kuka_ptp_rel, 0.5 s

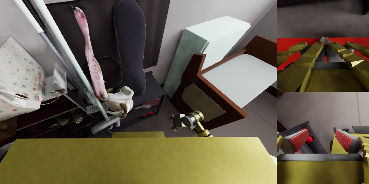R joints -111 93 -117 112 -6 -84 -65, 298 -298 -288, 13 16 -98, -99 3 -13, 70. L joints -51 -79 125 -52 -84 -34 38, 13 494 -534, 42 15 -90, 32 -95 -1, 0. Torso joints 10. Base. Camera 63 -2 596, 55 0 -83, -1 -100 0

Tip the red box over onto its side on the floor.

R: GRIP(71.7)
L: PTP_REL {A1 -0.29, A2 0.21, A3 -0.21, A4 -0.44, A5 -0.75, A6 0.50, A7 0.93}
SET_base({forward 0.0, left 0.0, turn_left 0.34})
